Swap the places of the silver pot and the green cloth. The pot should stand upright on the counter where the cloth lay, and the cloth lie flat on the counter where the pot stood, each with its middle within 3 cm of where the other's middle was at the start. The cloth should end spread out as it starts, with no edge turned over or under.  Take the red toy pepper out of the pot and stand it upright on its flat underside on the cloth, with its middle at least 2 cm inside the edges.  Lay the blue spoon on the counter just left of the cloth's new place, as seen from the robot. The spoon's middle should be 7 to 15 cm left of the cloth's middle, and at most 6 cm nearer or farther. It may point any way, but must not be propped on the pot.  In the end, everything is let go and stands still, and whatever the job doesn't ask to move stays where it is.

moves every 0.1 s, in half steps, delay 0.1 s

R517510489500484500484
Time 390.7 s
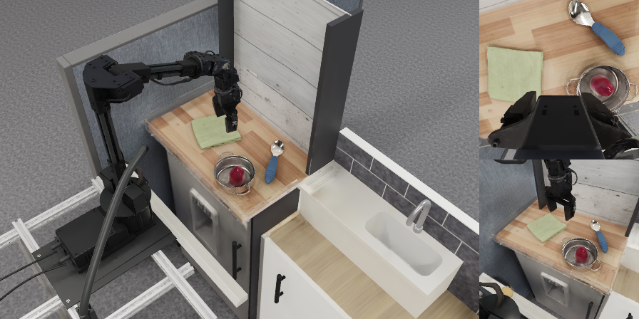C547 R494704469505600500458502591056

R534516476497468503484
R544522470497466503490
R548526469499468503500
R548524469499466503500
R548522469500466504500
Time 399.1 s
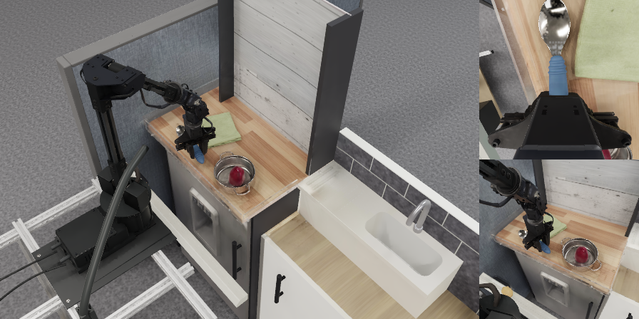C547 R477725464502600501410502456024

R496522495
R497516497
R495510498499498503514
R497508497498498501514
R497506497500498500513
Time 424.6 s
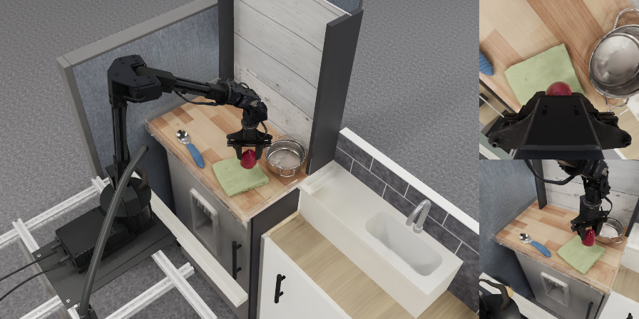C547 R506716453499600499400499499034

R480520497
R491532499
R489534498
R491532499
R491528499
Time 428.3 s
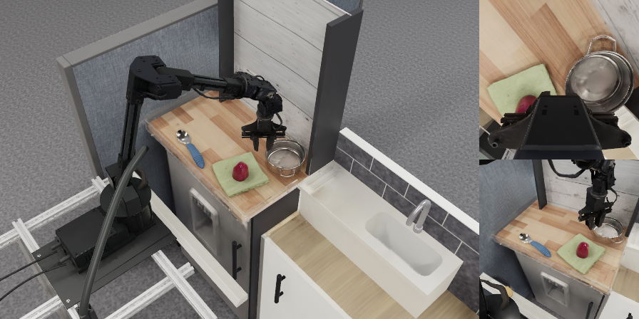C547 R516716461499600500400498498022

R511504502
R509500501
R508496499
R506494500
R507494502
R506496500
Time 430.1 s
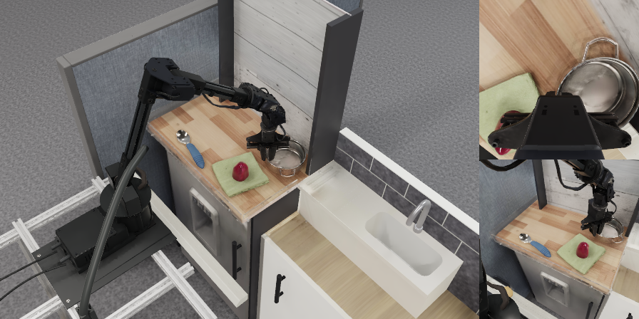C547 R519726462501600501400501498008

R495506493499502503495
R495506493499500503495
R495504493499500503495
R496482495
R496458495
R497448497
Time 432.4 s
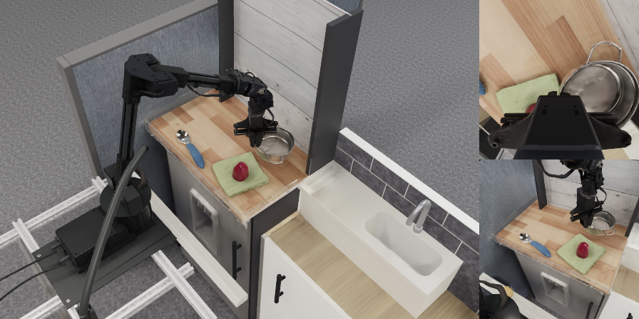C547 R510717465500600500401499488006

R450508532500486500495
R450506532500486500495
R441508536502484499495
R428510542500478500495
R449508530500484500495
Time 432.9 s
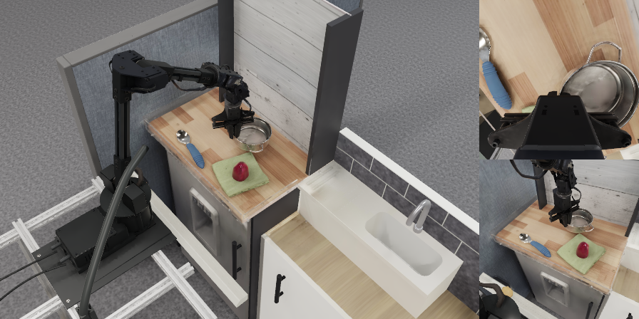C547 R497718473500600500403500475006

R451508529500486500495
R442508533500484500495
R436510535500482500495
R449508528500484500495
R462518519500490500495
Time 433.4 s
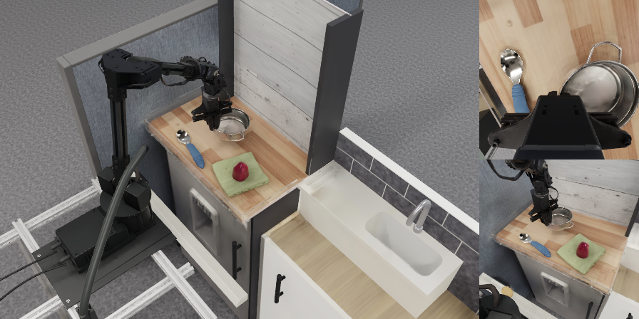C547 R485718481500600499407500462006

R471526513500494500495
R476528509500494500495
R479526508
R482522505
R487522501
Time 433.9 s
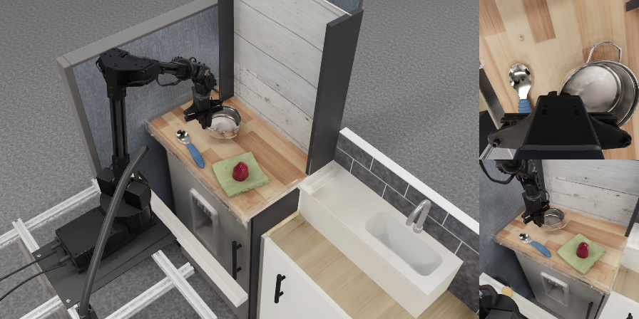C547 R480721484501600502409502458006

R489524498
R490526497
R493526498
R493524498
R491518499497498503516
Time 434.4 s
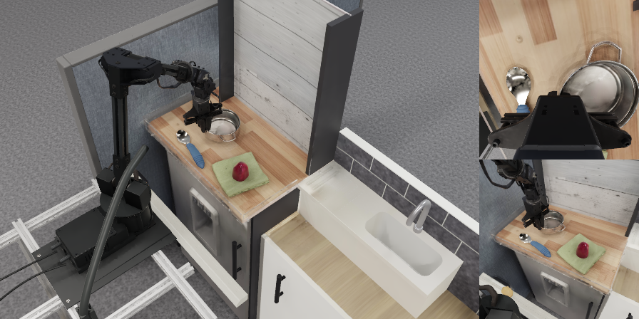C547 R480724484502600502410502457006

R491512499499498503516
R490512497497500503513
R490510497
R490510497
R493508498
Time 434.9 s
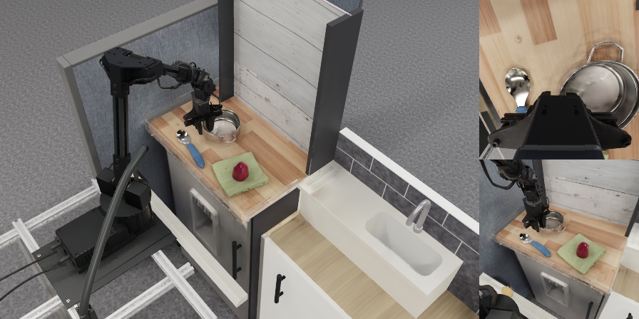C547 R480725484501600501410502457021

R495506498
R497504499
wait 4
R502482506
R504464511
R504444505
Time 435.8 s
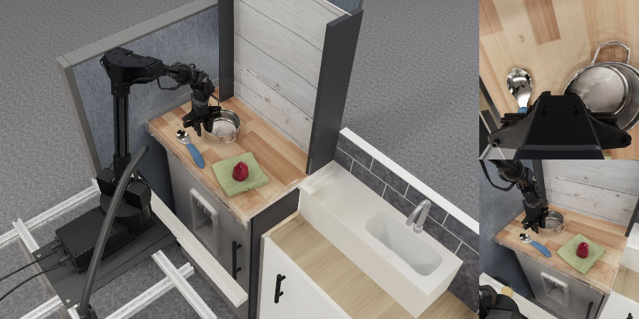C547 R479726484500600499410500457021

R503428503
R498446473503498497519
R492468445503496497519
R489484438501496497512
R496496446
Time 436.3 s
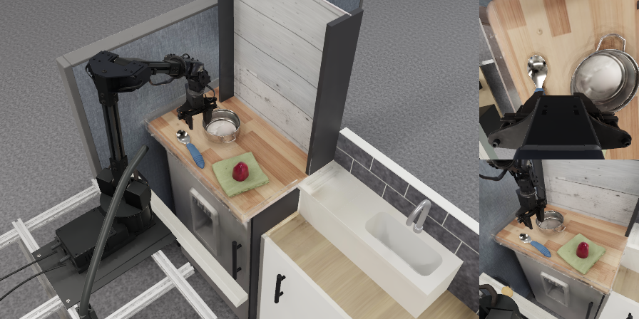C547 R476716478500600499410499455039

R497506454
R499510458500498500500
R500506466
R501504476
R503506486
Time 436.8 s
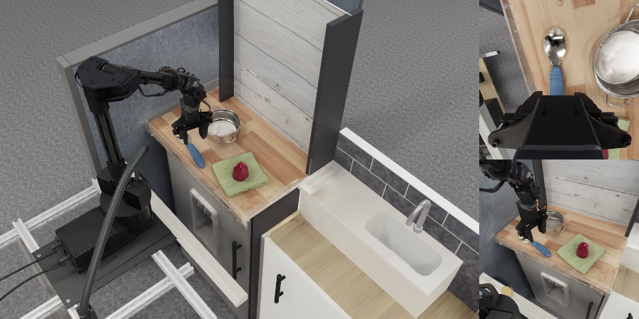C547 R475718469499600499411499454040

R503510492
R504512494
R504514494
R502514495
R502516493
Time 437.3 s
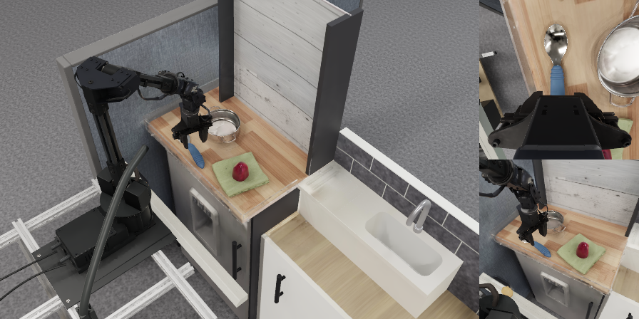C547 R475720468501600501411501454040

R502510495
R503504497
R503502497
R503500497
R503500497
R503500497
hold
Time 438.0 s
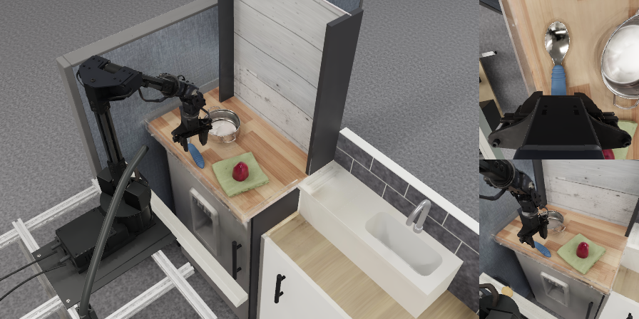C547 R475721467501600500411501454040

hold
hold
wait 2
R500520500
R500538500
R497542497
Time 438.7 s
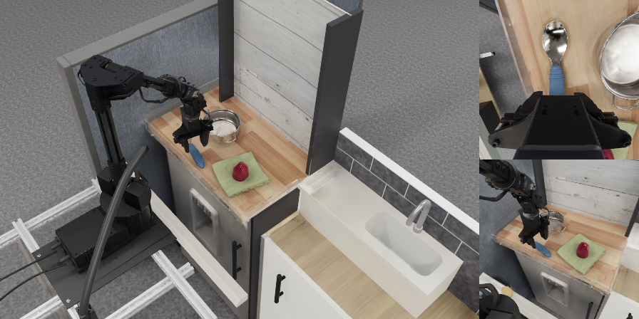C547 R475724467501600501411502454040

R497534497
R497518499498500501460
R497508499498500501460
R500502500500498500474
R500500500500498500479
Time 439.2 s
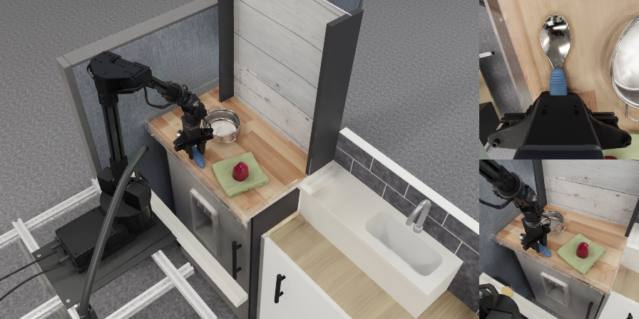C547 R475729467501600500411501454022

R498500501500500500479
R498502501500500500479
R500480500
R500458500
R501448502
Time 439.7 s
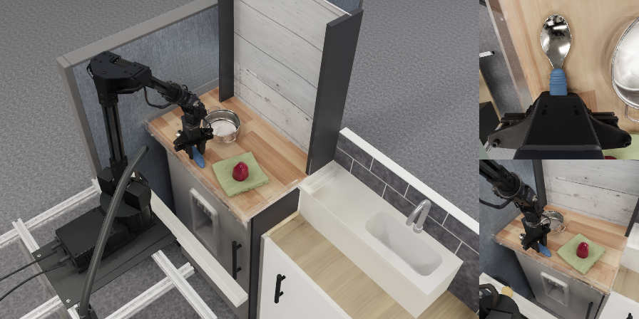C547 R475728466500600500411500454022

R504448505
R507466506
R504482505
R503490503
R505490502
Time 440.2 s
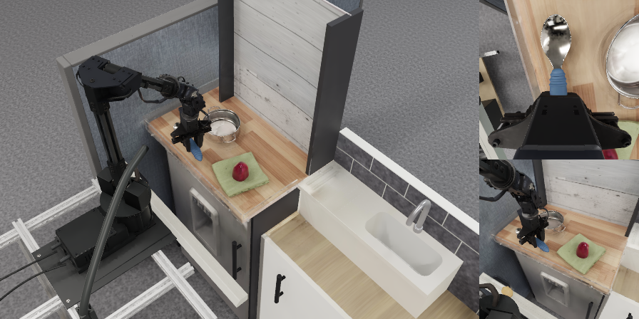C547 R474722466499600500412499453022

R503492503
R504492505
R503494503
R503496501
hold
hold
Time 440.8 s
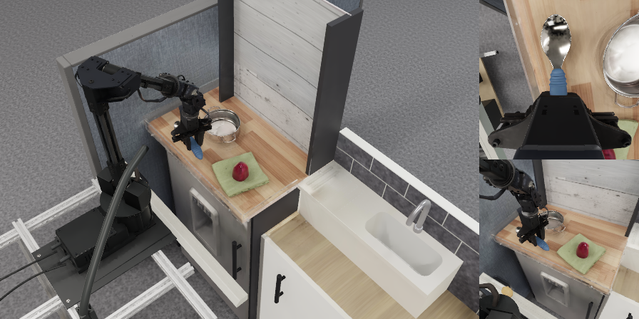C547 R474721467500600501412500453022

hold
R504504500500514500490
R509508501500526500490
R510512503500526500490
R507516502500522500490
R504524500500512500490
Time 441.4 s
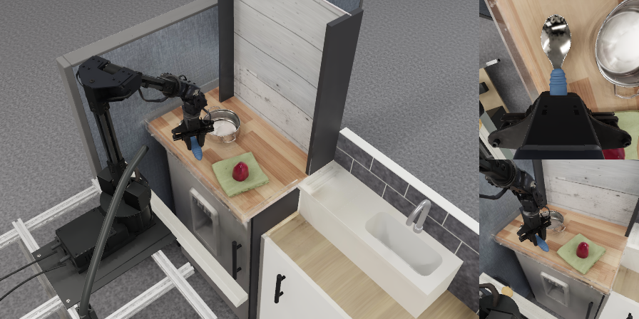C547 R475721467500600500405500467022

R504528500
R502526499
R499522498
R499520498
R499522498
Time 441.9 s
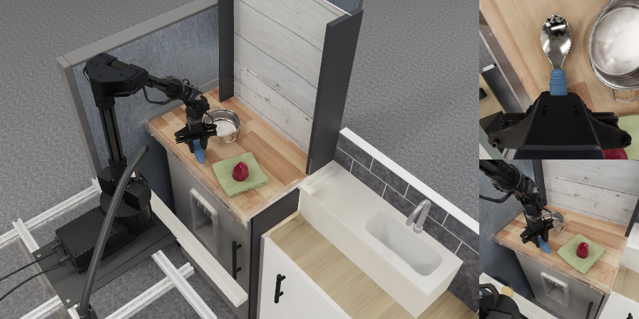C547 R477725468501600501404501471022

R497522497
R496520495
R496516495498500501516
R496512495498500501516
R496508495499500503514
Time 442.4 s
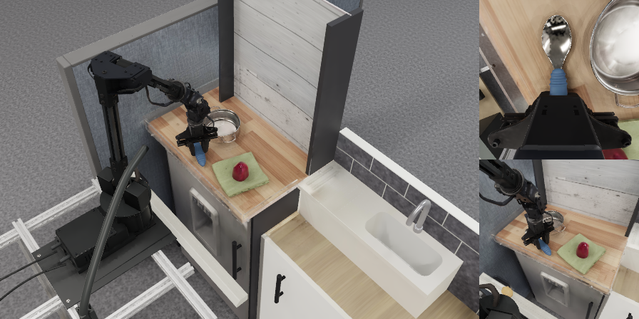C547 R477728468501600501404502471029

R494508496
R496508495
R496508495
R496506495
R497504497
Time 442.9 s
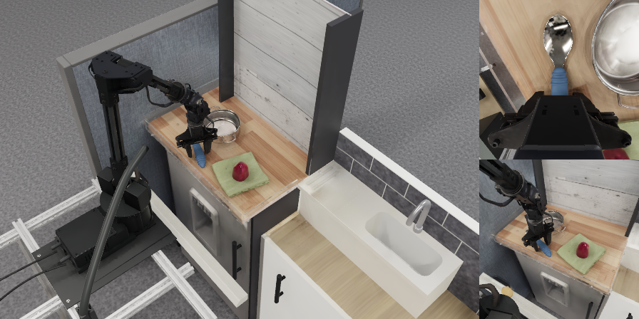C547 R477728468501600500404501471037

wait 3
R501484504
R505466509
R506450510
R509436512
R507422506
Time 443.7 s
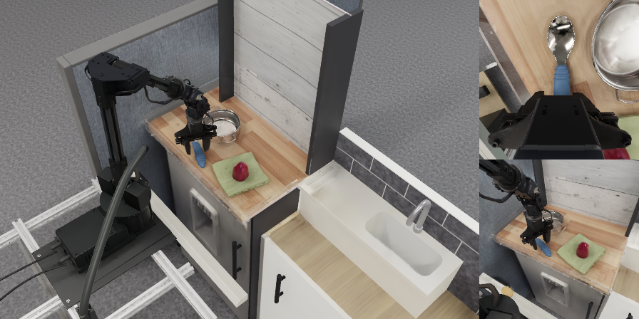C547 R476724467499600499404499471037

R504412505
R508424503502500495520
R511442500502500495520
R508466499502500495512
R506482500
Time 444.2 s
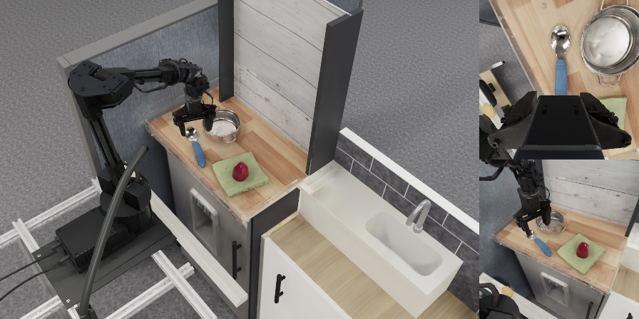C547 R477709468499600500404499471055

R506490500
R504492500
R504492500
R504494499
R502496499
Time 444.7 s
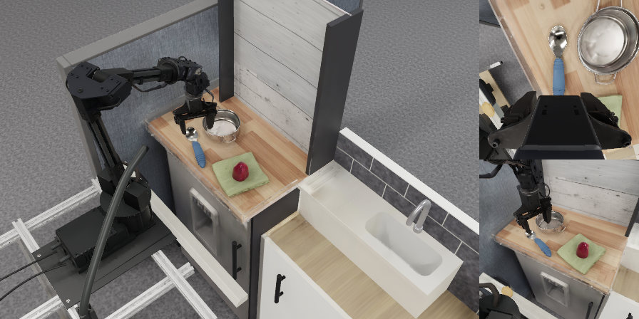C547 R477708468500600500405500470056

hold
hold
hold
hold
hold
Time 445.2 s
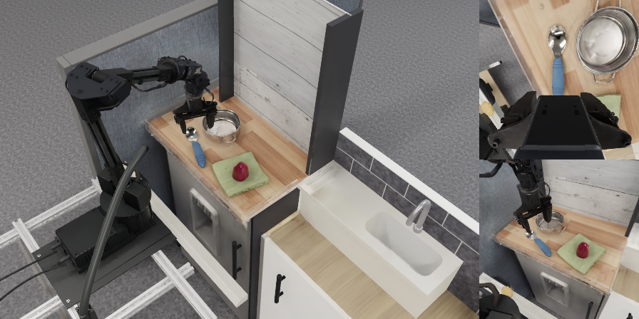C547 R477707468500600500405501470056

hold
hold
hold
hold
hold
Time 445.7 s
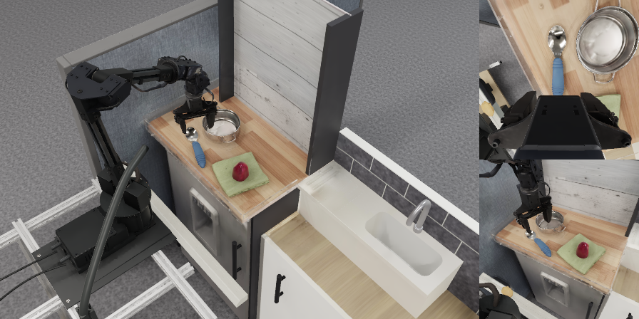C547 R477707468501600500405501470056

hold
hold
hold
hold
